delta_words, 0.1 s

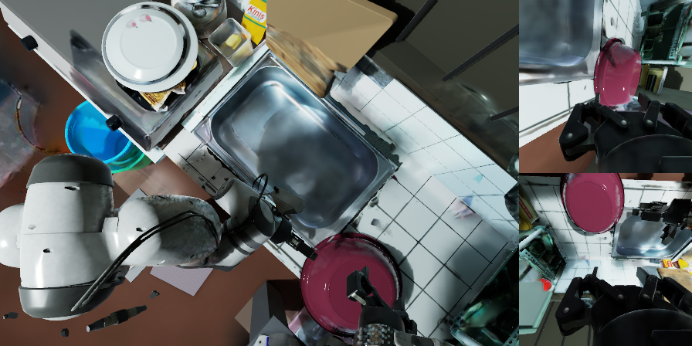R 249 694 -160, 33 87 37, -74 0 67, 89. L 135 982 -126, 66 56 -50, 46 -83 -33, 88. Camera 1082, 0 99 11, 100 0 0

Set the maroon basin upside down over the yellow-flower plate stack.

L left 25 up 65 away 12 tipaway 2 tipleft 3 open 1
